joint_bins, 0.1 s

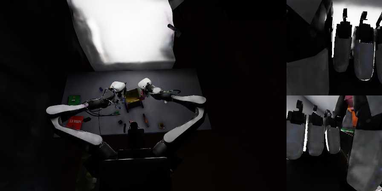R joints -23 -68 58 -86 -21 24, 459 -80 93, -16 39 -91, -92 -40 -1, 16, tips 40 94 69, 41 52 75, 24 76 9, 40 74 -4, 55 73 -17. L joints 23 -56 44 -83 -31 127, 419 73 136, -11 -70 -70, 97 -23 7, 0, tips 34 -83 67, 32 -56 70, 19 -71 12, 33 -72 -1, 47 -71 -13. Camera -169 -33 1194, 48 -3 -88, -4 -100 1

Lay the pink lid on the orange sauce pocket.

128 127 128 128 128 127 0 128 128 128 128 128 128 128 128 128 128 128 128 128 128 128 128 128 128 129 128 127 0 128 128 128 128 128 128 128 128 128 128 128 128 128 128 128
